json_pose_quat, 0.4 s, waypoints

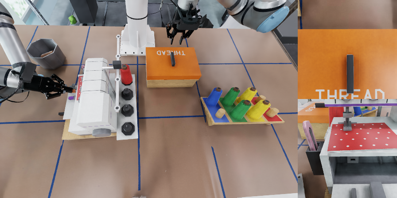R 471 -355 128, -3 81 -58, 100 3 0, 13. L 263 204 246, 0 0 -100, -1 -100 0, 45. Camera 801 6 705, -41 7 -91, 6 100 5
{"right": {"position": [0.471, -0.355, 0.128], "rotation": [0.330, -0.617, -0.639, -0.319], "gripper": 0.013}, "left": {"position": [0.263, 0.204, 0.246], "rotation": [0.001, 1.000, -0.007, 0.001], "gripper": 0.045}}

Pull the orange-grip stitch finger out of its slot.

{"right": {"position": [0.471, -0.358, 0.125], "rotation": [0.329, -0.619, -0.639, -0.317], "gripper": 0.000}, "left": {"rotation": [0.001, 1.000, -0.008, 0.001]}}
